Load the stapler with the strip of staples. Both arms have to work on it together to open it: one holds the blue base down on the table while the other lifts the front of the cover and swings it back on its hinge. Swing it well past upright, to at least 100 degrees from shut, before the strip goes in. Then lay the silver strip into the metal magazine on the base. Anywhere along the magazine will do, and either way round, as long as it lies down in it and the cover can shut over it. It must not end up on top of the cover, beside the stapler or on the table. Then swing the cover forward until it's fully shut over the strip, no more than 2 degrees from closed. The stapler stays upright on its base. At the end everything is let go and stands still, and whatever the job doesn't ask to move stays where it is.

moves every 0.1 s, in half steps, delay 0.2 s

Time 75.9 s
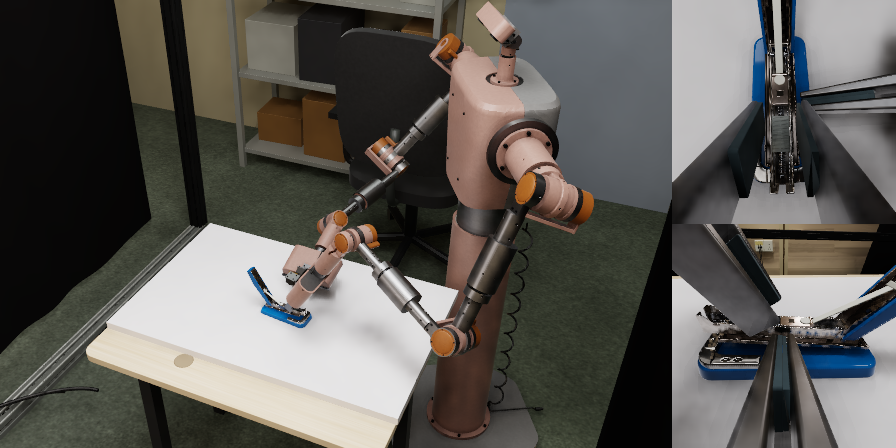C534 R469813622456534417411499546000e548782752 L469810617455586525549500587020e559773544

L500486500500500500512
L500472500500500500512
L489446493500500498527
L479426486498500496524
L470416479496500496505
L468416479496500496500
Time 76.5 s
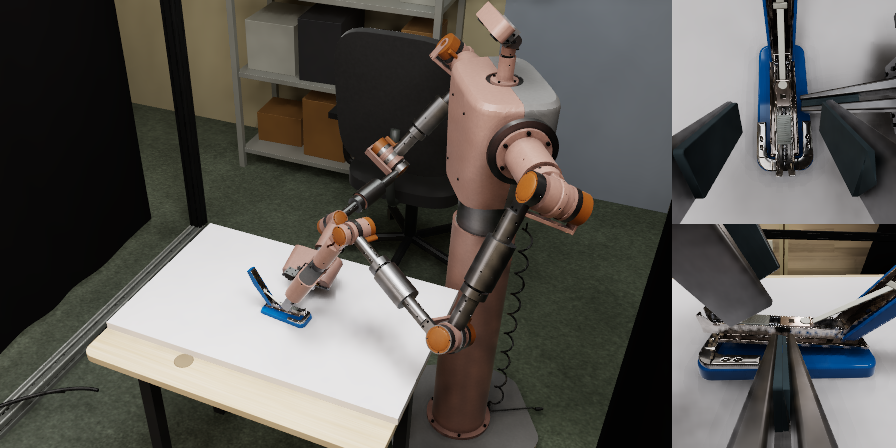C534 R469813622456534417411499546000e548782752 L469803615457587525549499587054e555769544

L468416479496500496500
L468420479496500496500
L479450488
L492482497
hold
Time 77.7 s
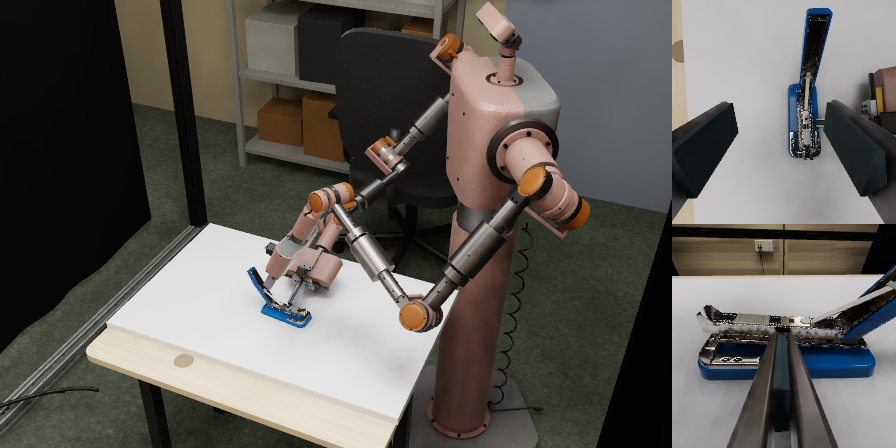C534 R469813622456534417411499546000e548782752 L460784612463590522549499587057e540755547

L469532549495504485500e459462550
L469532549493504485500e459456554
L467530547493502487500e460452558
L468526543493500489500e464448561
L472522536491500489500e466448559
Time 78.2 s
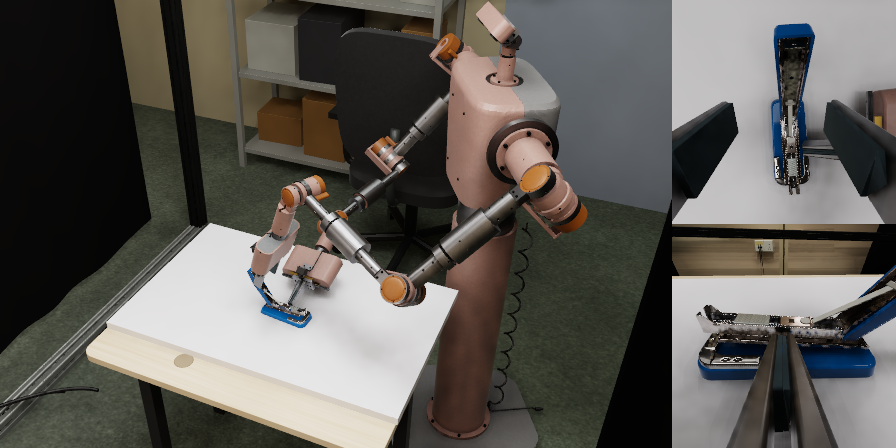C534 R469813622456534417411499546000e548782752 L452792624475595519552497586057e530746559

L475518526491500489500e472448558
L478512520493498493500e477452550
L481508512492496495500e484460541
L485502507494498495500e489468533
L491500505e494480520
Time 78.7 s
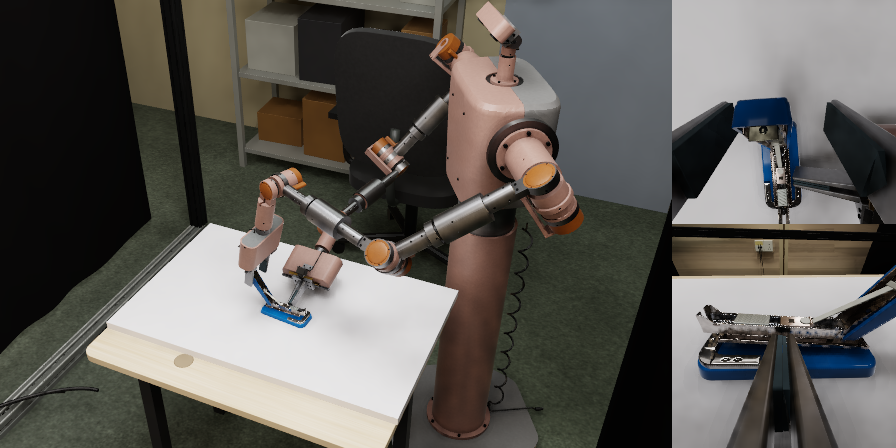C534 R469813622456534417411499546000e548782752 L446797631483598513551498586057e523734571

L498500502e497492506
hold
hold
hold
hold
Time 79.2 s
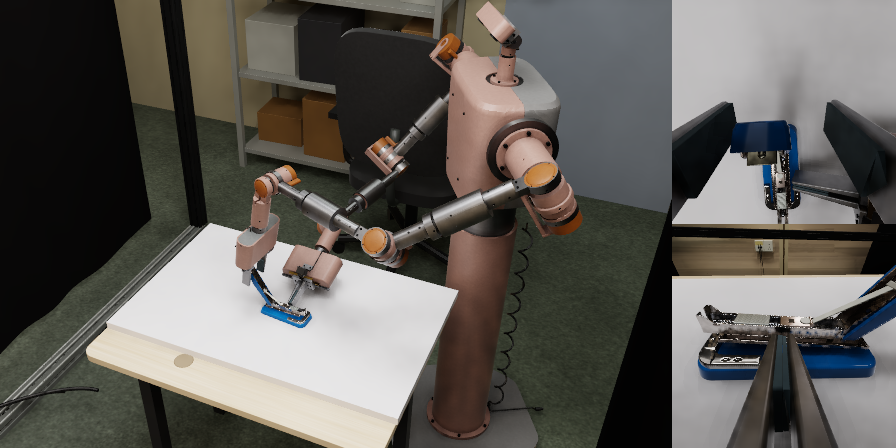C534 R469813622456534417411499546000e548782752 L444798632485598510551499586057e522730576

L496498500498500500495
L494498497498500500495
L496498498500500500494
L500498498500500500494e504512502
L500500500500500500494e504512502
L500500502502500500494
L502500500500500500494
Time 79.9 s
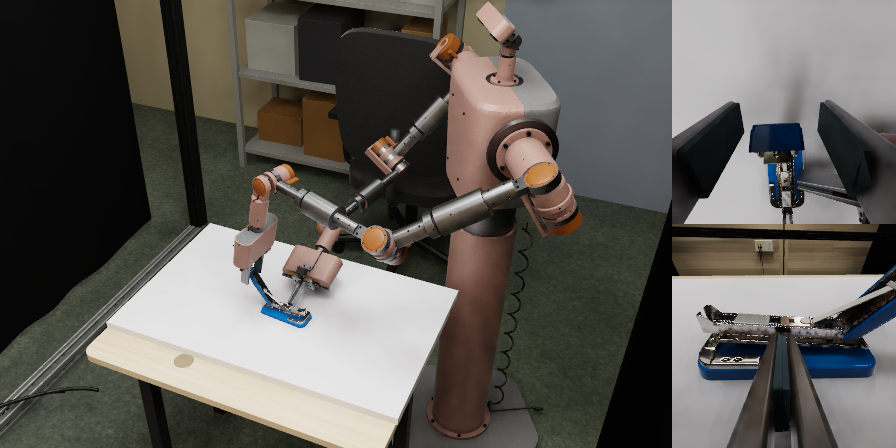C534 R469813622456534417411499546000e548782752 L443797631484598509550500586047e522730577

L500500498500500500494
L500500500500500500494
L500500500500500500494
L500500500500500500494
L500500500500500500494
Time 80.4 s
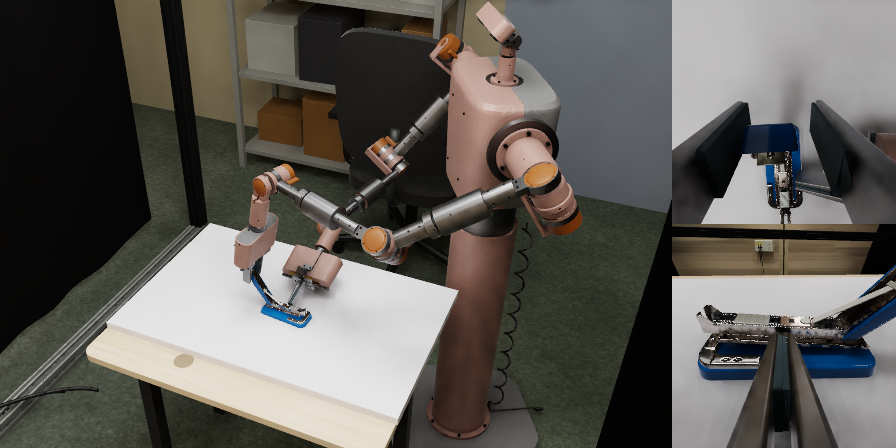C534 R469813622456534417411499546000e548782752 L443797632485598510551499586037e522730577

L500500500500500500494
L500500500500500500494
L500500500500500500494
L500500500500500500494
L500500500500500500494
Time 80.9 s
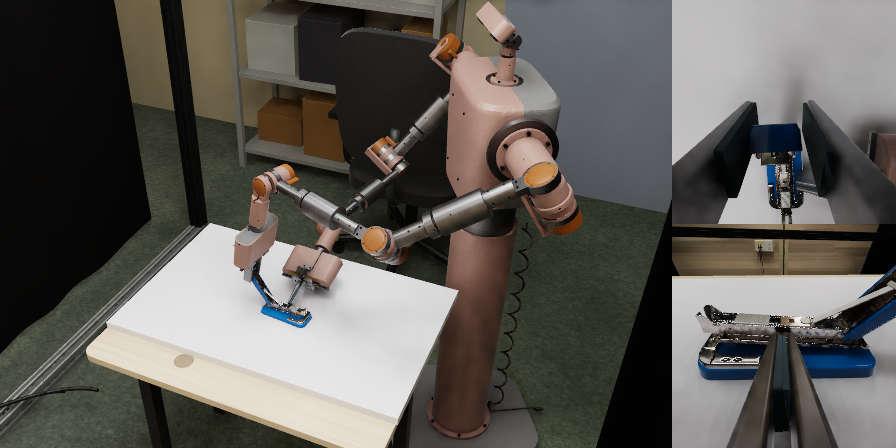C534 R469813622456534417411499546000e548782752 L443797631484598510551500586027e522730577

L500500500500500500494
L500500502500500500495
L500500500500500500495
L506496497502500504507
L511490493503500506500
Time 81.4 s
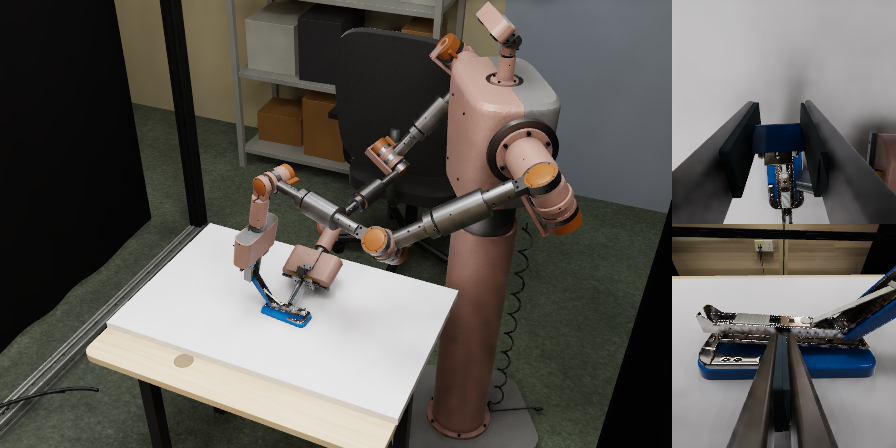C534 R469813622456534417411499546000e548782752 L443797631484598509551500586025e522731576

L517488490505500507500
L519486488505500509500
L519486488505500511500e522544462
L513492491503500506500e516534483
L515494491504500504500
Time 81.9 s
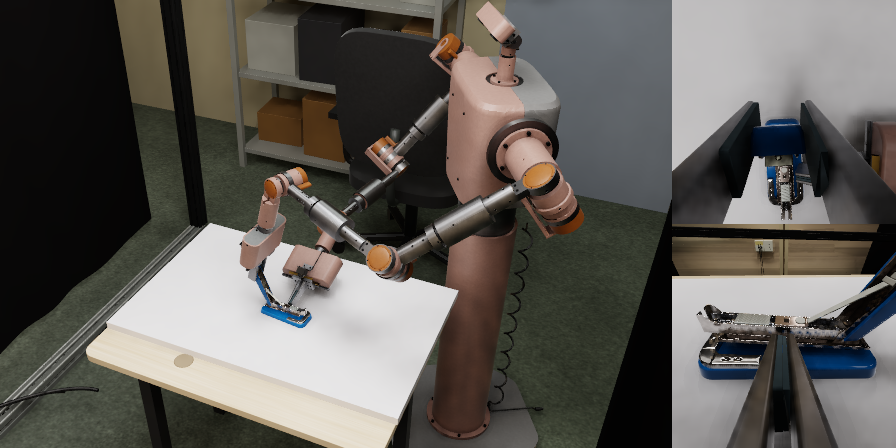C534 R469813622457534417411499546000e548782752 L447794629478597513551500586025e525737568

L521494490505500507500
L521492486505500509500
L523492486505500509500
L515496491503500506500e519530486
L515500489503500506500e523534488
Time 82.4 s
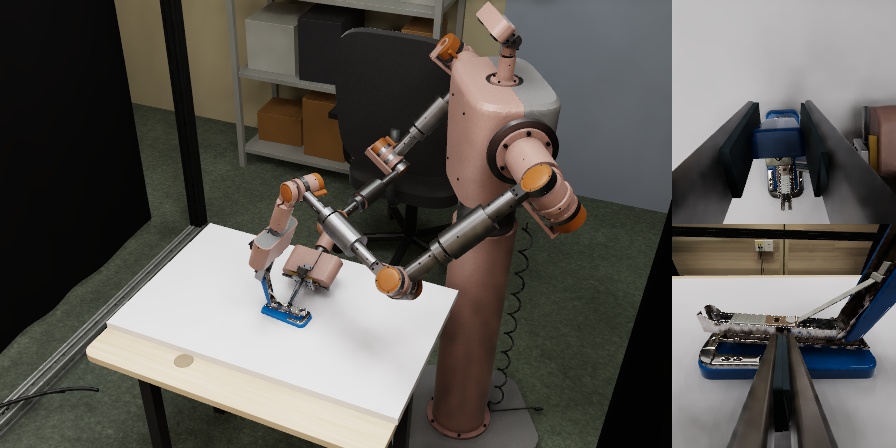C534 R469813622457534417411499546000e548782752 L451792627472594517551500586025e529745560

L521500488505500509500
L525498486505500509500
L526500484505500509500
L519500488505498507500
L519504488505498507500e530532485
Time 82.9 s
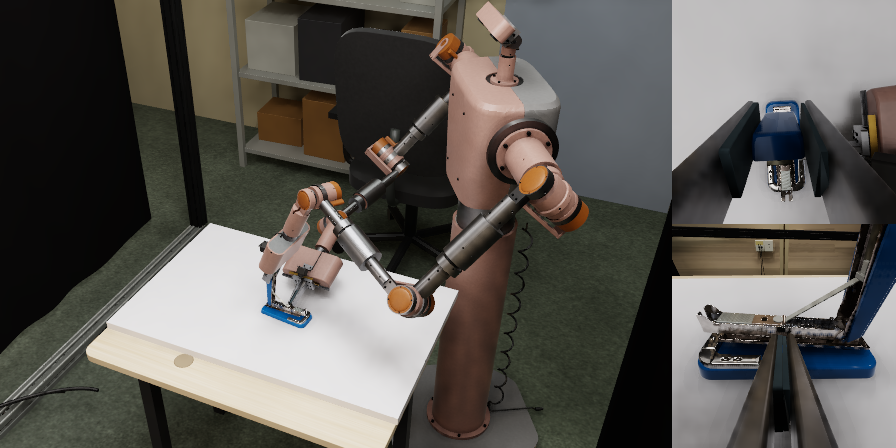C534 R469813622457534417411499546000e548782752 L456792624466592521552500586025e535752554

L521506488505500509500e536536483
L523508486505500509500
L524508484505500509500
L519506488503498506500
L519510490503498506500
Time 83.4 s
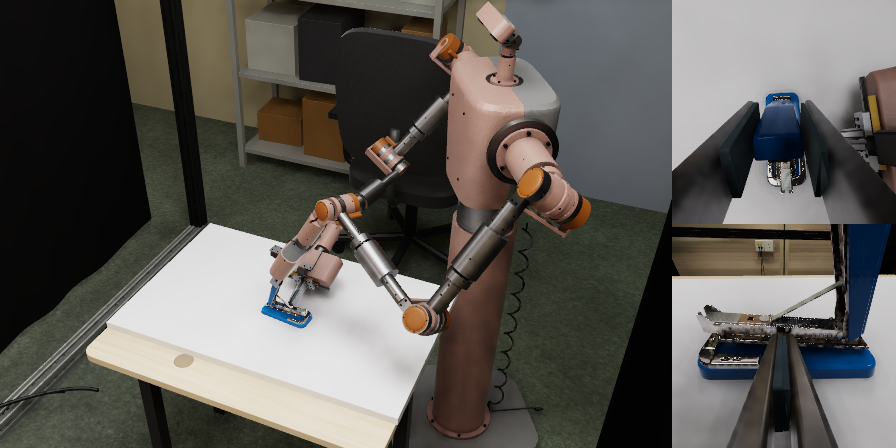C534 R469813622457534417411500546000e548782752 L461792621458587525552500586025e544760547

L521514488505500509500
L521516486505500509500
L524518484505500507500
L515512489
L513514491504500504500e533522493
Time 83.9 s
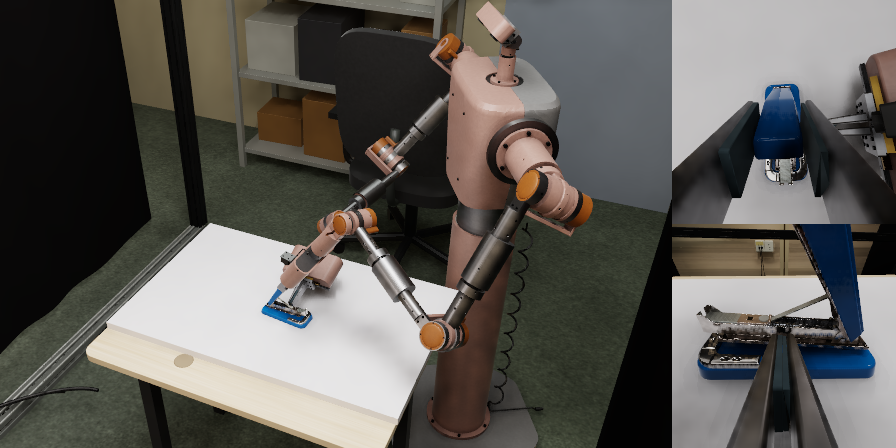C534 R469813622457534416411500546000e548782752 L466795618451582529551500586025e553766541

L515518489505500509500e545528488
L519522488505498509500
L519522488503498506500
L517522490503500506500
L515522491503500506500
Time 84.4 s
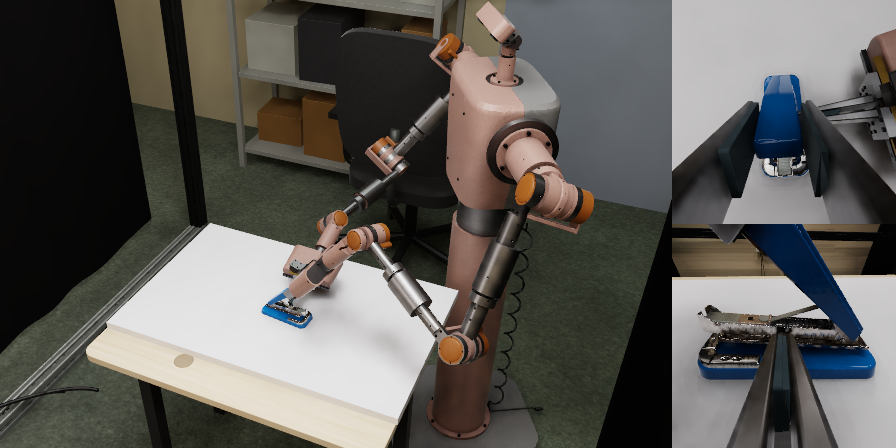C534 R469813622457534416411500546000e548782752 L470798616445577533551500586025e563772537

L513524491504500504500
L511522491504500504500
L509514495
L507514495502498502500
L505514494502498504500
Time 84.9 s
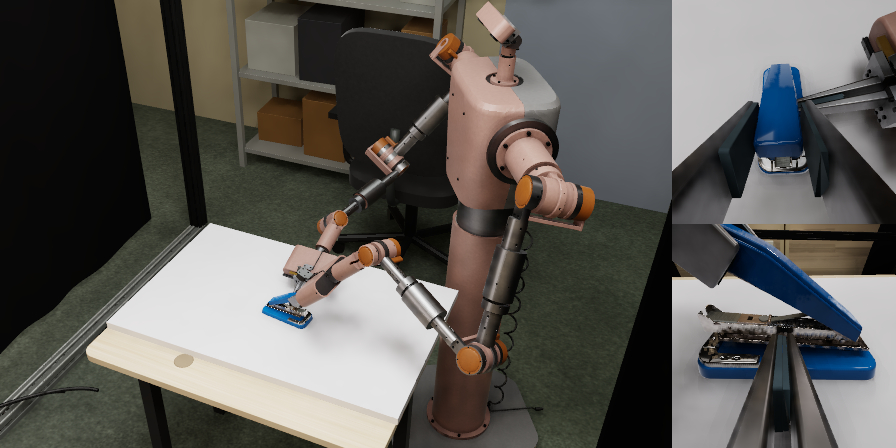C534 R469813622457534416411500546000e548782752 L472802614441572536552500586025e572776533

L506516497502500504500e519502488
L506516497502500502500e515500485
L507514495502498502500
L504510496
L502510496502500500500
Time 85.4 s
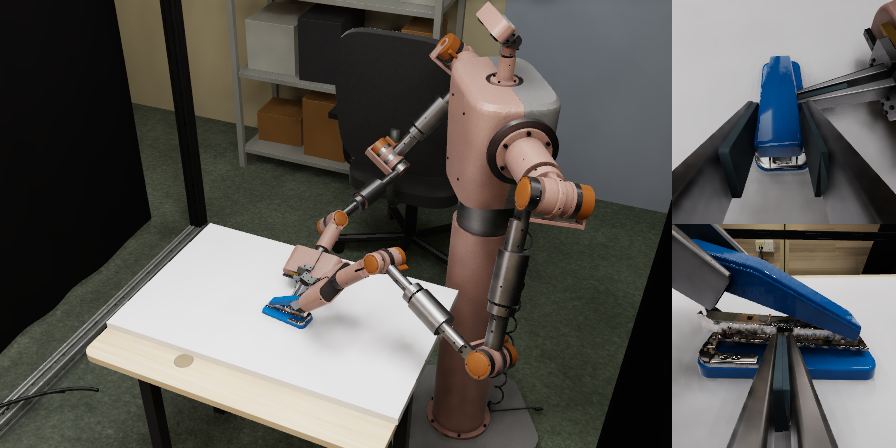C534 R469813622457534416411500546000e548782752 L473804614438569537552500586025e576777531

L502510496
L502512496500500502500
L502512496
L502510496502498502500
L502508498
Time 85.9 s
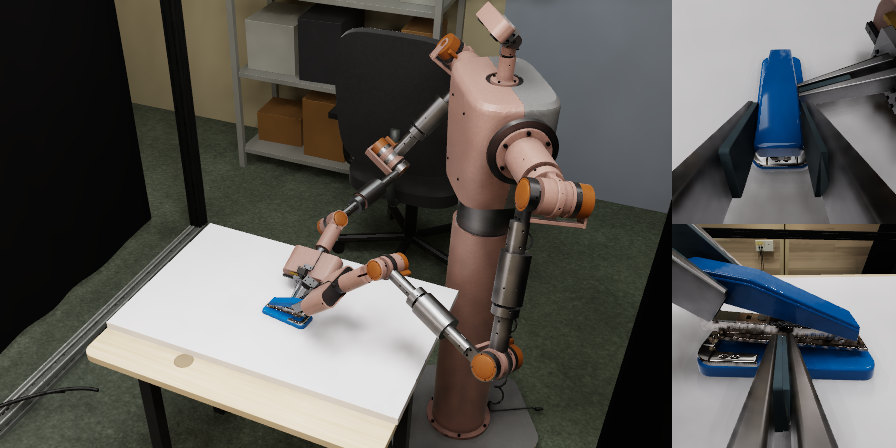C534 R469813622457534416411500546000e548782752 L474807613437568538552500586025e580778531

L504508498e503496490
L502508496e501494488
L500508496500500502500
L500508498
L502508498
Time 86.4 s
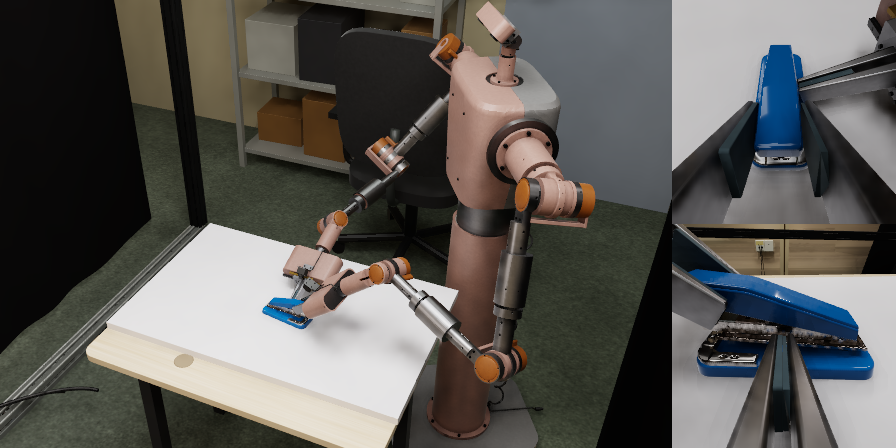C534 R469813622457534417411500546000e548782752 L475808613436566539551499586025e582778530

L502508496
L502508496502500502500
L500506498
L500508498
L500508496e499496492
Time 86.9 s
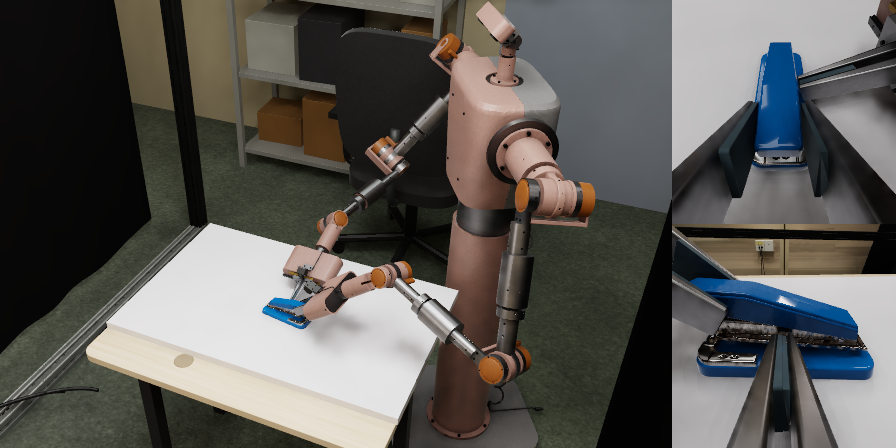C534 R469813622457534417411500546000e548782752 L475809613434564539551499586025e583778529

L502508496
L502510496500500502500
L500510496
L502510496
L502508498
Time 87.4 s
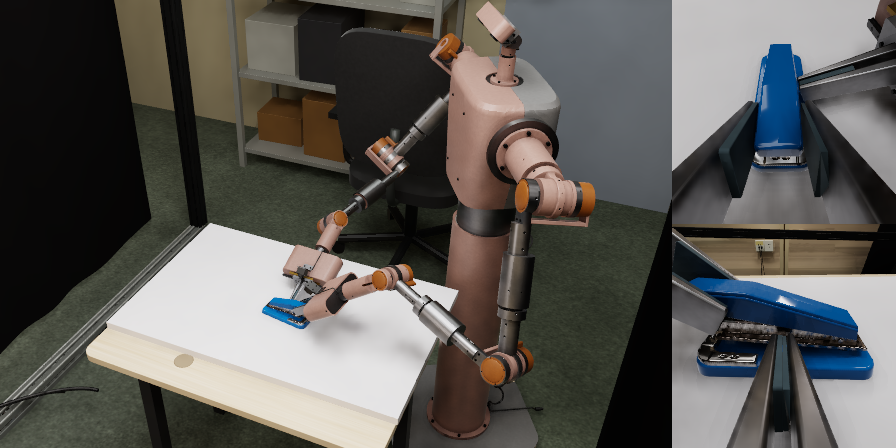C534 R469813622457534417411500546000e548782752 L475809613433563540551499586025e584778528

L500508496
L500508496
L502508496
L502508496
L500508496
L502508496
L502508496498500498522
L500508496498500498522
L500502500498500500505
hold
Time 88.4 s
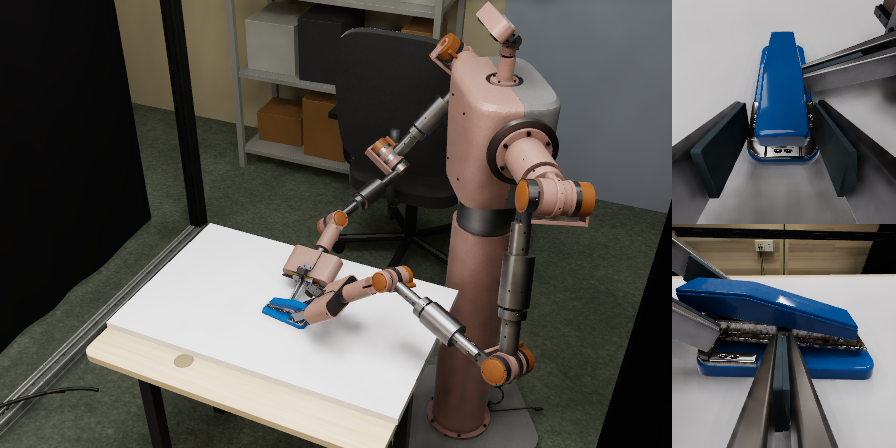C534 R469813622457534417411500546000e548782752 L475811612434564539551499586044e585778528

hold
hold
R500496502 L504488498
R500492504 L507478495
R502490504 L509472495
R504488502 L509472495
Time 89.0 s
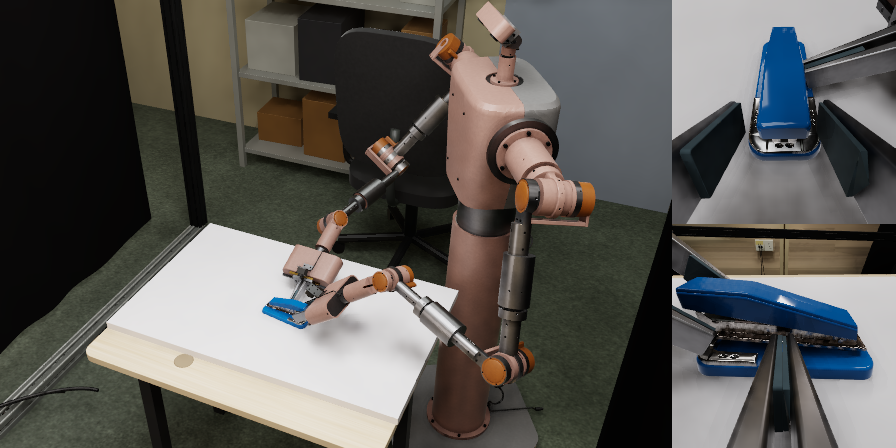C534 R469813623457534417411499546000e549782753 L476811612434565539551500586047e585778528

R502490502 L506478497
R508470519 L513464491
R519450536 L519448488
R521440548 L519438488
R523436552 L519438488e485472470
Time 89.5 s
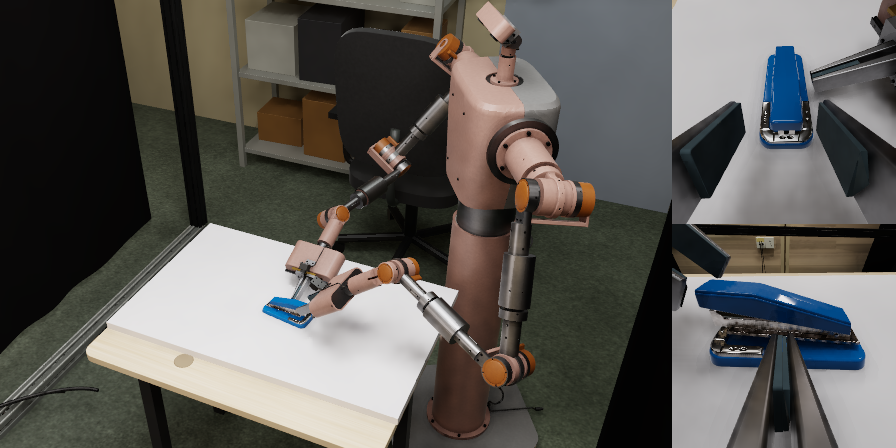C534 R471812625457536417411500546000e550783755 L478804610435565539551500586047e584776525

R513460531 L511464493e488480479
R501484508 L502490498
R500496500
R500494498
R498494498
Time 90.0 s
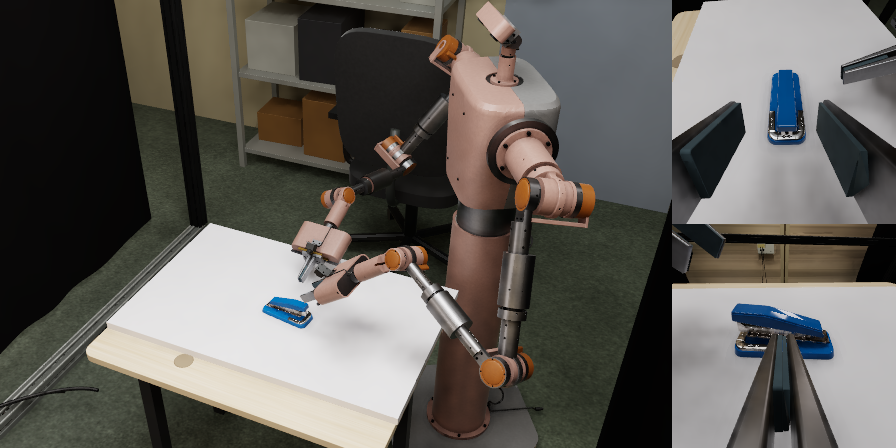C534 R475802634457536417411499546000e555786762 L482792608434564539551500586047e582772520

R498494500
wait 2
R500498498500502500540
R500500500500502500540
R500500500500500500540
R500500500500500500538
R500500500500500500523
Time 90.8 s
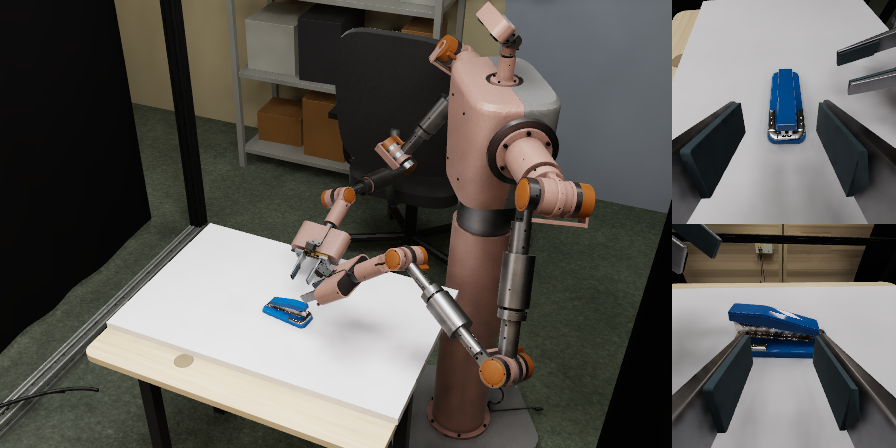C534 R475802634456536417411499546048e556786762 L482792608434564539551500586047e582772520

hold
hold
hold
hold
hold
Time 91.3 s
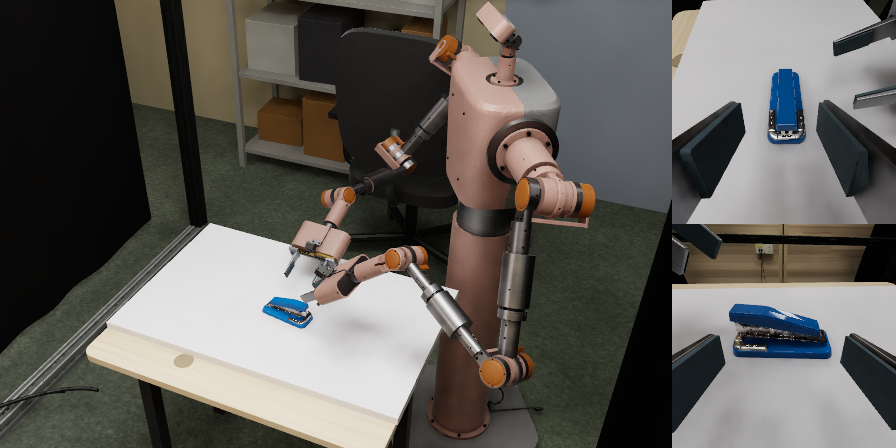C534 R475801634456536417411499546079e556786762 L482792608434564539551500586047e582772520

hold
hold
hold
hold
hold
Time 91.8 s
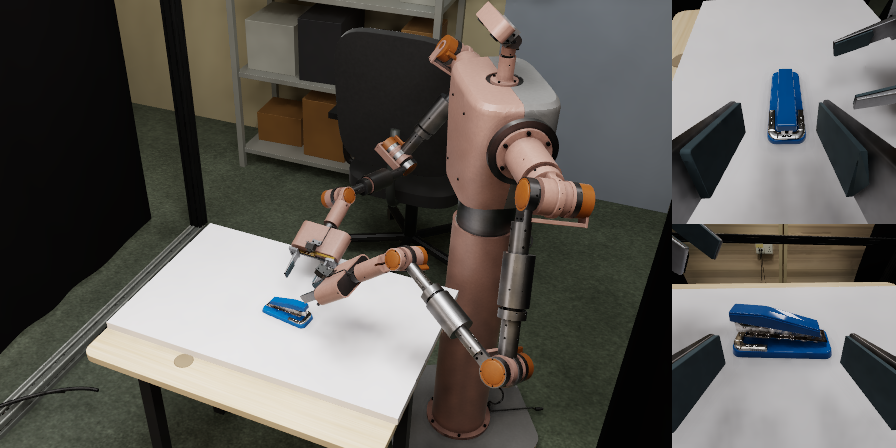C534 R475801634456536417411499546079e556786762 L482792608434564539551500586047e582772520

hold
hold
hold
hold
hold
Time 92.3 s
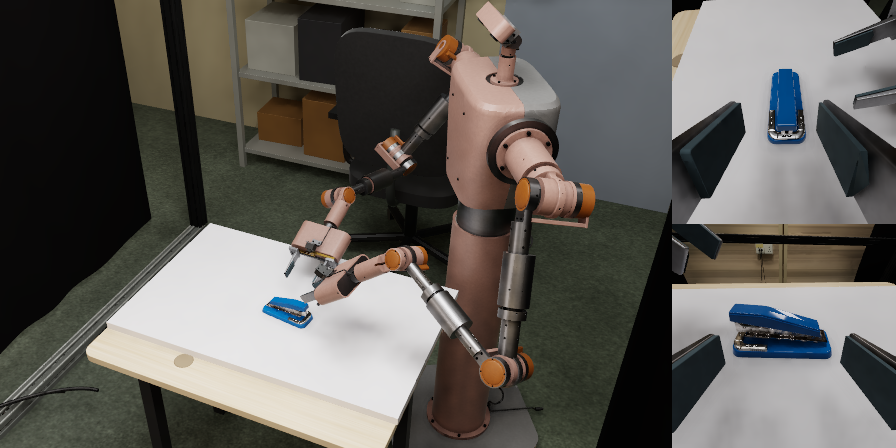C534 R475801634456536417411499546079e556786762 L482792608434564539551500586047e582772520

done
